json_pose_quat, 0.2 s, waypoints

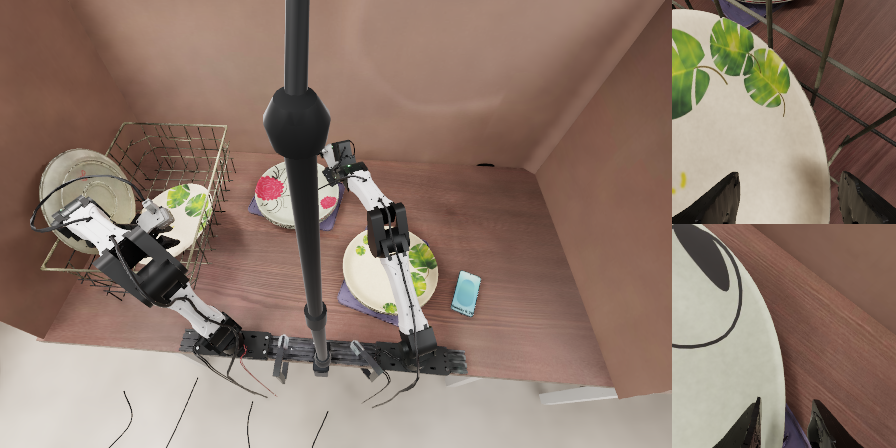R 622 23 78, 64 30 -71, 58 -79 20, 20. L 234 440 194, 47 -45 -76, -76 -65 -9, 49. Camera -180 -30 964, 54 2 -84, 8 -100 2
{"right": {"position": [0.622, 0.023, 0.078], "rotation": [0.030, -0.865, -0.323, -0.383], "gripper": 0.020}, "left": {"position": [0.234, 0.440, 0.194], "rotation": [0.106, 0.845, -0.407, 0.332], "gripper": 0.049}}

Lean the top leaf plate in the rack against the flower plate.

{"left": {"position": [0.234, 0.436, 0.180], "rotation": [0.107, 0.845, -0.405, 0.331], "gripper": 0.048}}
